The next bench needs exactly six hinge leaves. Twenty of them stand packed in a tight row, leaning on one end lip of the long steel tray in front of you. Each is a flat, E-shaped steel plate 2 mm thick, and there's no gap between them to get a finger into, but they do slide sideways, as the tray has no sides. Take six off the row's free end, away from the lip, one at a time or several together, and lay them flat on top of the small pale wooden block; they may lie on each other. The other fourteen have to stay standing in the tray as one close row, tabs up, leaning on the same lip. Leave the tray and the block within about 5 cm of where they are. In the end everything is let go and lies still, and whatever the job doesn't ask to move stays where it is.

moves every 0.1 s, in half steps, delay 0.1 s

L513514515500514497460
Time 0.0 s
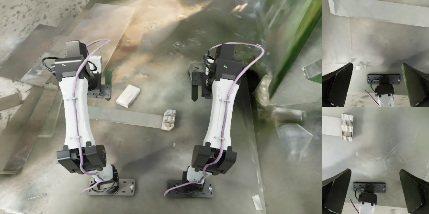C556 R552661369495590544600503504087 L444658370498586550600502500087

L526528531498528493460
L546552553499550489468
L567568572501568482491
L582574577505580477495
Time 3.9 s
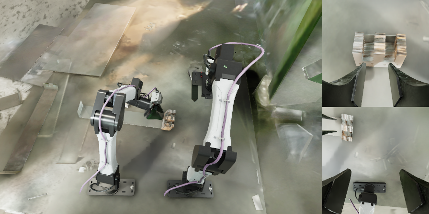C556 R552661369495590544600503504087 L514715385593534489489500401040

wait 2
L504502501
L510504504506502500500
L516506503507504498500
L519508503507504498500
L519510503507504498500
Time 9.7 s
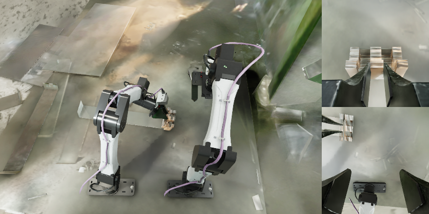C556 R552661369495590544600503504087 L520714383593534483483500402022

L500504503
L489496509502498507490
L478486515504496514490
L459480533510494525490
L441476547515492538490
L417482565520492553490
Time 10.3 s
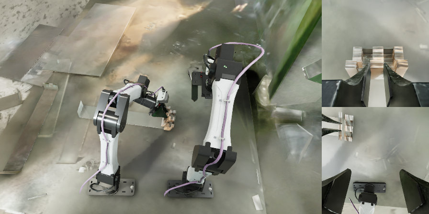C556 R552661369495590544600503504087 L519712385592537485483501401022

L399492573523494564490
L387510573522500574490
L380532570518504578490
L373560563511508583490
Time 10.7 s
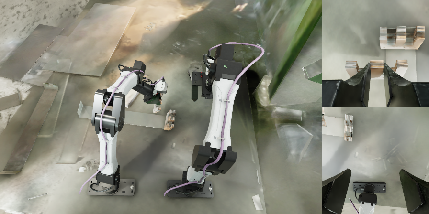C556 R552661369495590544600503504087 L510703399582558497486515402022

L365578556504510588490
L357578551503514589490
L354568551504518590490
L349558547503522589490
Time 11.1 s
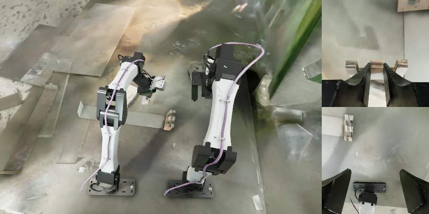C556 R552661369495590544600503504087 L498708411559580501477519404022

L346552544502524591490
L356548531497524584490
L365544521494522578490
L386540507491520567490
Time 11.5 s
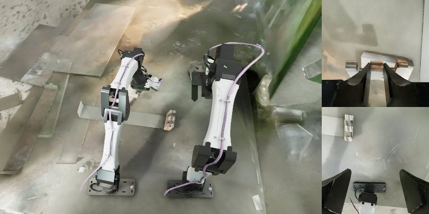C556 R552661369495590544600503504087 L485712420534594504464517408022

L400534501489516557490
L419530494488512546490
L430528493489508539490
L437528492490504534490
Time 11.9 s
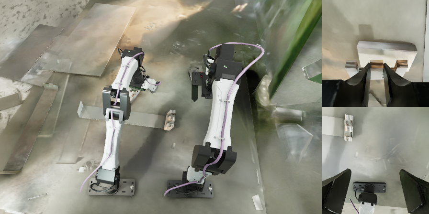C556 R552661369495590544600503504087 L479713421521598503456512411022

L442528493490504532490
L442528493490504532490
L443528494490504532490
L446526494491502527490
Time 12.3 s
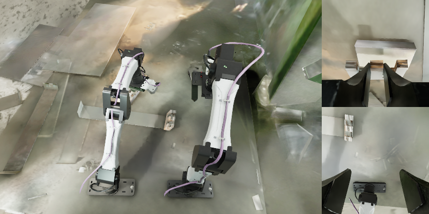C556 R552661369495590544600503504087 L477714421519598501455510411022

L455516497494500524490
L464502497498500520490
L476496500501500517490
L486494501502500513490
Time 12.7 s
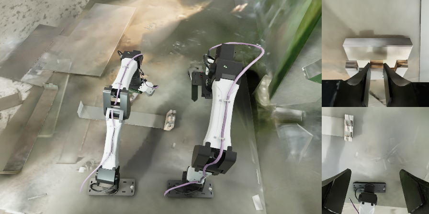C556 R552661369495590544600503504087 L473718420511599497454503411022

L493496502502500507490
hold
hold
L503498500
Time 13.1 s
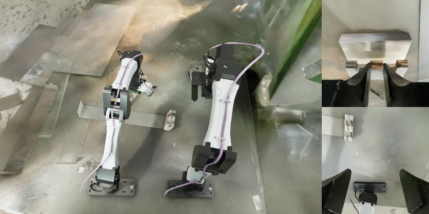C556 R552661369495590544600503504087 L471717420507600498454501411022

L506498500
L504498501
hold
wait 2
L501502499
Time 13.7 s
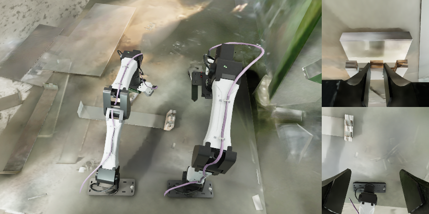C556 R552661369495590544600503504087 L471717420507600498454502411022

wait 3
L500514500
L501526501500500503490
L501526501
L500530506
L499524513506498503490
L501522514506498503490
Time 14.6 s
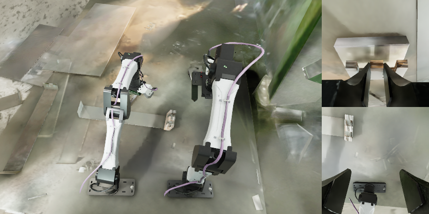C556 R552661369495590544600503504087 L470720419506600495454498411022

L499518516507498504490
L499522513507498504490
L501524511506498503490
L500522508
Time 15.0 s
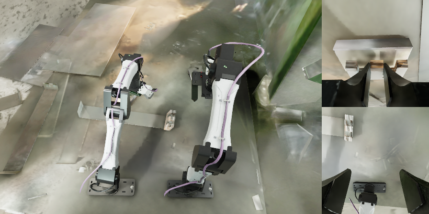C556 R552661369495590544600503504087 L470723419506600495454498411022

L502516513506500503490
L502514513506500503490
L502512510506500503490
L502512510506500503490
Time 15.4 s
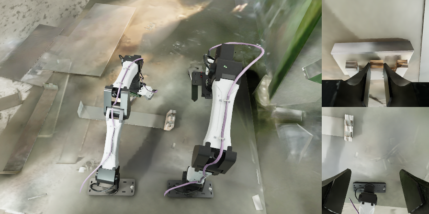C556 R552661369495590544600503504087 L470724420505600495454498411022

L500512508
L502510507
L502508507
L502504507
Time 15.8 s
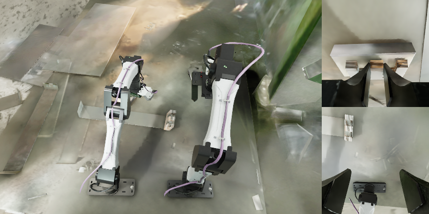C556 R552661369495590544600503504087 L470726420505600496454498411022

L502502507
L502502507
L502500504
L502500504
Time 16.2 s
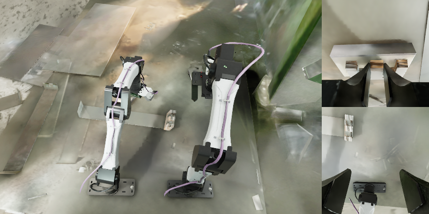C556 R552661369495590544600503504087 L470726420503600496454498411022

hold
hold
L501500501501500499516
L501500501499500499516
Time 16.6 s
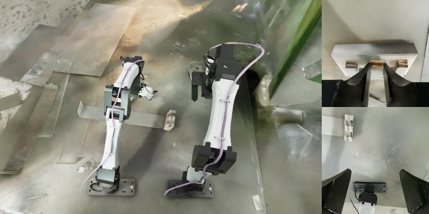C556 R552661369495590544600503504087 L470726421504600498454500411022

L501500499499500499514
L500498494
L500498494
L501498493
L501498493
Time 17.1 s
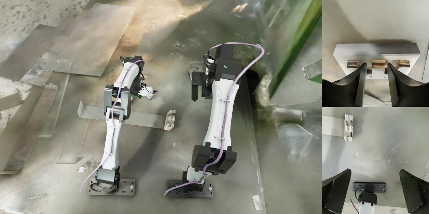C556 R552661369495590544600503504087 L470726422504600499454501411037

L500490494499500499500
L501480496501500499500
L500464497504500498500
L501448499508500497500
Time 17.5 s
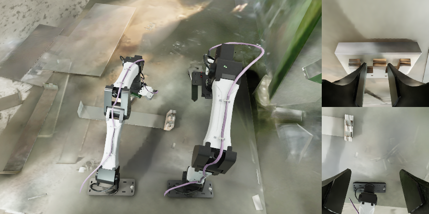C556 R552661369495590544600503504087 L470726422504600500454502411037

L501430501513500498500
L503416500517500496500
L503416500517500496500
L500424497514500496500
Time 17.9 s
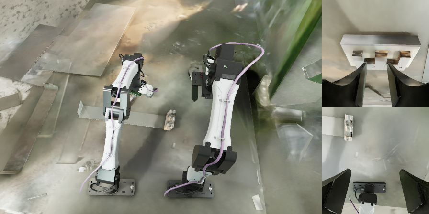C556 R552661369495590544600503504087 L470719423505600505454507411037

L500452494507500498500
L500474492
L500482492
L500482494
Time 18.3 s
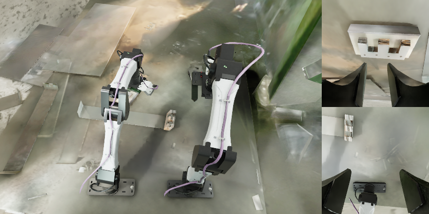C556 R552661369495590544600503504087 L471714423506599509454511412037

L500482494
L500482494
L500486494
L501486496
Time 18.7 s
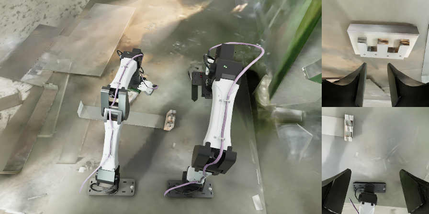C556 R552661369495590544600503504087 L470713423505599509454510412037

L500486497
L500492497
hold
L501504499
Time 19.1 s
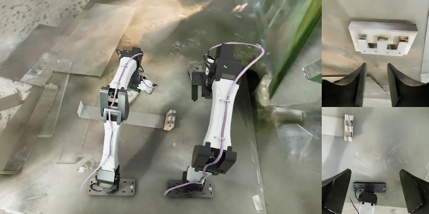C556 R552661369495590544600503504087 L470711423506599510454512412037

L501508499
L501508499
L500508500
L500508500
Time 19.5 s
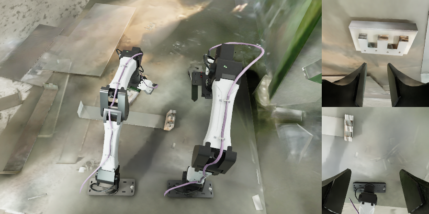C556 R552661369495590544600503504087 L470711423506599510454512412037

L501508499
L501506499
L500506500
L500506500
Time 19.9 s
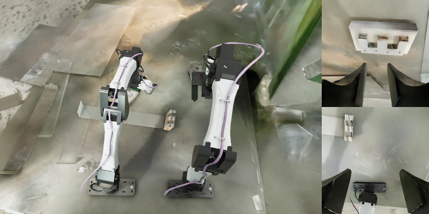C556 R552661369495590544600503504087 L470711423506599510454512412037

L501506499
L501506499
L500506500
L500506500
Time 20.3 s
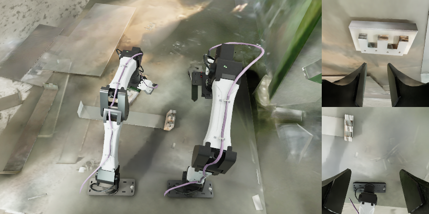C556 R552661369495590544600503504087 L470711423506599510454512412037

L500506500
L500506500
L500506500
L500506500
L501506499
L500506500
L500504500
L500504500
L500504500
L500504500
L500504500
done
